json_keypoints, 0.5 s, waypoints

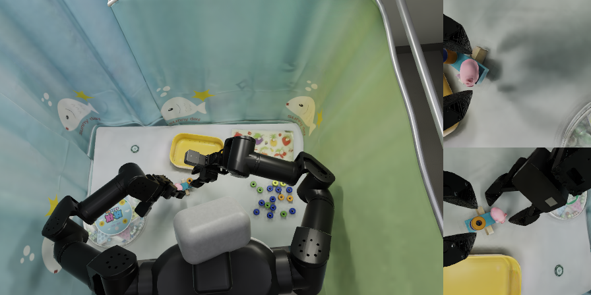R 360 82 147, 2 55 -83, 98 -18 -9, 37. L 342 162 66, 18 -19 -97, 71 71 -1, 55. Camera 55 -34 1325, 34 -1 -94, -9 -100 -2
{"right": {"points": [357.6, 15.4, 246.8, 332.5, 86.7, 149.3, 388.2, 76.6, 144.2]}, "left": {"points": [321.2, 184.8, 182.5, 368.7, 189.0, 66.2, 315.9, 135.8, 66.8]}}

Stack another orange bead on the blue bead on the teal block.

{"right": {"points": [409.3, -5.9, 293.8, 351.1, 56.8, 204.8, 406.2, 58.1, 188.3]}, "left": {"points": [322.3, 195.9, 246.2, 370.9, 200.6, 130.1, 317.4, 146.7, 130.4]}}
